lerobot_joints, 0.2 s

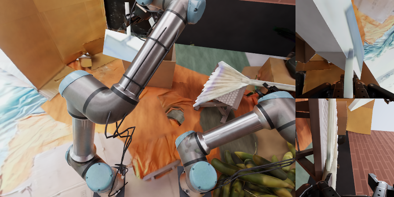R joints 15 -32 62 -15 -21 -107, 521 -683 310, 81 58 10, -10 -2 99, 77. L joints 50 -66 38 -44 -50 -86, 620 104 699, 23 65 -73, -69 64 35, 19. Camera -105 2 1239, 51 1 -86, -1 -100 -2
{"right_j1.pos": 15.0, "right_j2.pos": -31.5, "right_j3.pos": 61.8, "right_j4.pos": -14.9, "right_j5.pos": -21.2, "right_j6.pos": -106.8, "right_grip.pos": 88, "left_j1.pos": 50.0, "left_j2.pos": -66.0, "left_j3.pos": 38.4, "left_j4.pos": -44.5, "left_j5.pos": -49.8, "left_j6.pos": -86.2, "left_grip.pos": 22}

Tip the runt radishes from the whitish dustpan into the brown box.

{"right_j1.pos": 15.0, "right_j2.pos": -31.5, "right_j3.pos": 61.8, "right_j4.pos": -14.9, "right_j5.pos": -21.2, "right_j6.pos": -106.8, "right_grip.pos": 87, "left_j1.pos": 50.3, "left_j2.pos": -64.3, "left_j3.pos": 35.7, "left_j4.pos": -42.6, "left_j5.pos": -50.2, "left_j6.pos": -85.6, "left_grip.pos": 0}
